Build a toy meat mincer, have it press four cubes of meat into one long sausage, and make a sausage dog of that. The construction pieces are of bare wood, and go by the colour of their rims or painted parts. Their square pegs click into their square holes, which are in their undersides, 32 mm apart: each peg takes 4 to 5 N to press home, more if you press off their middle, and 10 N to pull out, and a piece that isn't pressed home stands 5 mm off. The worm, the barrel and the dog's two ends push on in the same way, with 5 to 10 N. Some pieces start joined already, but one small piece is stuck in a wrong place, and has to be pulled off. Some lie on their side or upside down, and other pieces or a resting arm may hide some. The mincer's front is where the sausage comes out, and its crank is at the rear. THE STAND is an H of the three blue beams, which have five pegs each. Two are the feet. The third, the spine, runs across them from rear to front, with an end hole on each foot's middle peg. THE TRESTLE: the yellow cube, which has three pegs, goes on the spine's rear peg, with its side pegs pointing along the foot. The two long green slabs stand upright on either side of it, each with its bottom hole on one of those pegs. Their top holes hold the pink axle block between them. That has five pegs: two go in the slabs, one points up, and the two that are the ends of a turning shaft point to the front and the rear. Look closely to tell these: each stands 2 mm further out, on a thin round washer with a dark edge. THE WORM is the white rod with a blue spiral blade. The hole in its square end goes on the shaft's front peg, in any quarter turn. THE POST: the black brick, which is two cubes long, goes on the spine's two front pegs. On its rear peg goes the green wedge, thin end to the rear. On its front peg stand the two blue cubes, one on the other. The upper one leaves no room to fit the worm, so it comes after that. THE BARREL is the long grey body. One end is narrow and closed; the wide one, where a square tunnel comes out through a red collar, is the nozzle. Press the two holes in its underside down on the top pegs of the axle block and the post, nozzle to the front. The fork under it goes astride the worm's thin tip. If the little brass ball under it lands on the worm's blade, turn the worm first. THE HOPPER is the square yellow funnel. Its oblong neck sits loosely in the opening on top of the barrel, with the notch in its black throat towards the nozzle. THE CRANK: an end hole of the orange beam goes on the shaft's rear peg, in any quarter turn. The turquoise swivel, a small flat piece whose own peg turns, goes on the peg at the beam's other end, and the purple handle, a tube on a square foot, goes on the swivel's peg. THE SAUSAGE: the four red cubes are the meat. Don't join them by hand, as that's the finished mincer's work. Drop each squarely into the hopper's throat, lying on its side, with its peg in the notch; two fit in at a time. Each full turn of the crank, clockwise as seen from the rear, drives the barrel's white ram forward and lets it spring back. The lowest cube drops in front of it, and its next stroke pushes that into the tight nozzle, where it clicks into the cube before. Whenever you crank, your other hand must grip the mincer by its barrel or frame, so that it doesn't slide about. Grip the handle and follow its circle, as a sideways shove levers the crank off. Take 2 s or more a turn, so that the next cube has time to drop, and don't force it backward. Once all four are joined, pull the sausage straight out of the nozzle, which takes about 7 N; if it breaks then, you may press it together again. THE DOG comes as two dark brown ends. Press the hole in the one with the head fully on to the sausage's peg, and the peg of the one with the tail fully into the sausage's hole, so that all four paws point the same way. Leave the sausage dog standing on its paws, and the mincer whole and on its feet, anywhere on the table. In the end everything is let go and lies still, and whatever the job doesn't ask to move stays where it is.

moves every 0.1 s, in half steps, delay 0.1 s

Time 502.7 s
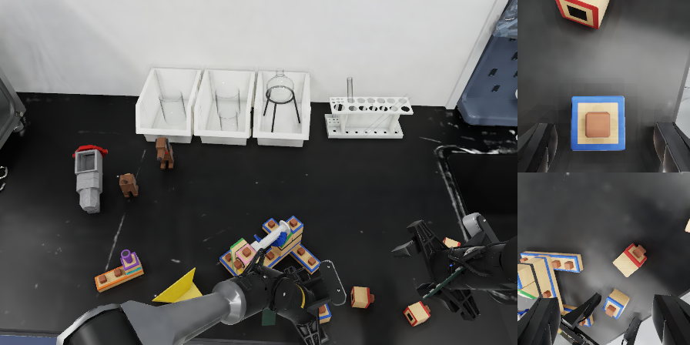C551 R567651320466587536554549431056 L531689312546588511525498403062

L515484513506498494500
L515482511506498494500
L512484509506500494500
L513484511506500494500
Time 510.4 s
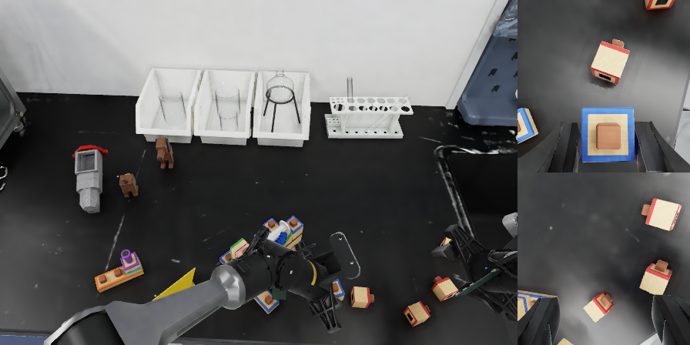C551 R585651321481589542560544434056 L536672319552583517527502404031

R504492500 L509466514508498492490
R504492502 L506476510506498494490
R504492502 L506482510504498496490
R504492500 L506484508504498496490
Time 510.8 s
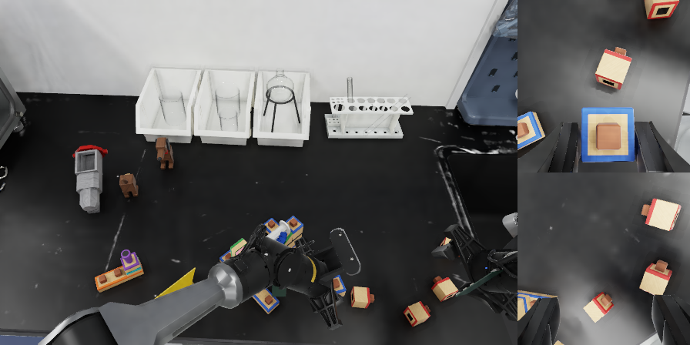C551 R585651321481589542560544434056 L537670319554582518528503404031

R504492500 L506484508504498496490
R504492502 L504486508
R504492500 L504486508
R504492500 L504486508
R504492502 L504486508
R504492500 L504486508
R504492500 L504488506
R504492500 L502490506
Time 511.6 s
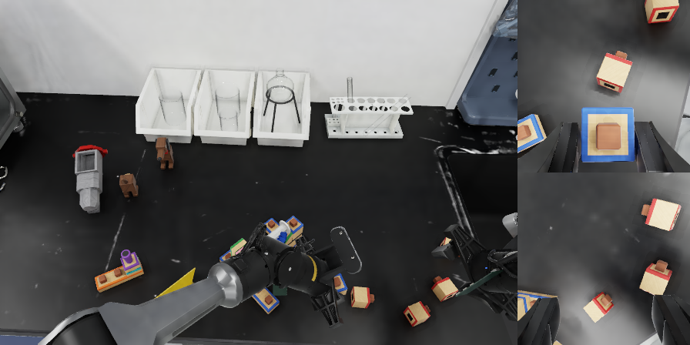C551 R585651321481589542560544434056 L537668320555582519528503404031

R504492500 L500494504
R504492500 L500496504
R504494502 L500496502
R504496502
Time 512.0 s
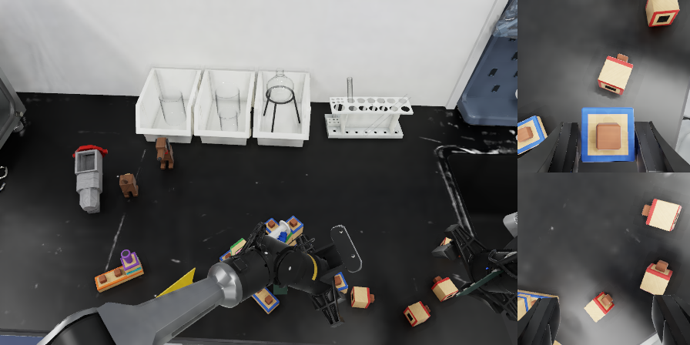C551 R585651321481588543560545434056 L537668320555581519528503404031

R504498502 L500496502
R504498502
R502498502
R502498502
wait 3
R502498502
R502498502
hold
R502498500502498496500 L502492506500498498490
R504498500502496494500 L503482512
R502498498504492490500 L505458528504494494490
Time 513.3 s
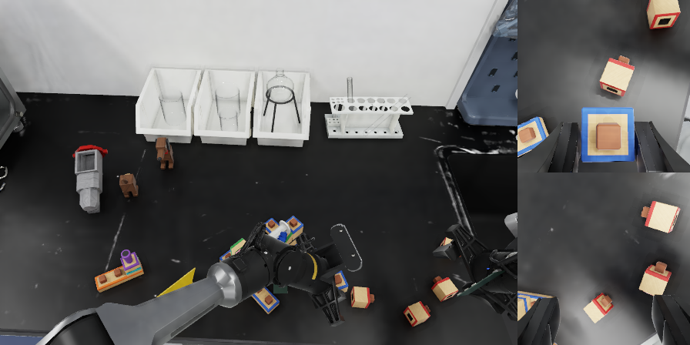C551 R586651321482589543561544434056 L538666321556580521529504405031

R498498496503488488500 L506442538504492494490
R496500496503486488500 L504444538502492494490
R490504494503482488500 L500446544502490496490
R484504493503480488500 L494452550500488498490
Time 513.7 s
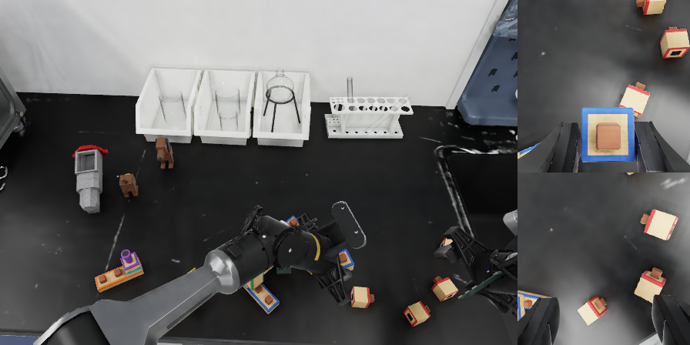C551 R586650320485588544568542440056 L539655328559576527534506406031

R480504493501478486500 L491452557498486498490
R484506495502484490500 L492472542498488500490
R478506493502482490500 L484478547496486500490
R470506493502478490500 L477480555496482502490
